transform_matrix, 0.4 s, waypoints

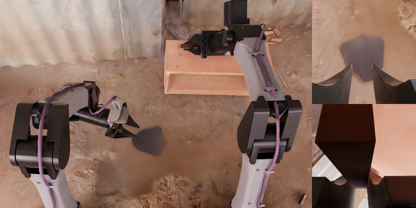R 534 -107 181, 48 43 -77, -83 -6 -55, 14. L 285 65 65, -17 -93 -31, -98 18 0, 31. Camera -1 6 864, 43 -1 -90, 0 -100 1
right matrix: 0.285 -0.830 0.478 0.534 -0.901 -0.063 0.429 -0.107 -0.326 -0.554 -0.766 0.181; gripper: 0.014
left matrix: -0.053 -0.984 -0.171 0.285 -0.307 0.179 -0.935 0.065 0.950 0.003 -0.312 0.065; gripper: 0.031

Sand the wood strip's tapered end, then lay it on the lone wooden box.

right matrix: 0.288 -0.826 0.485 0.523 -0.901 -0.063 0.428 -0.110 -0.324 -0.560 -0.763 0.179; gripper: 0.028
left matrix: -0.054 -0.984 -0.170 0.285 -0.306 0.178 -0.935 0.065 0.950 0.002 -0.311 0.065
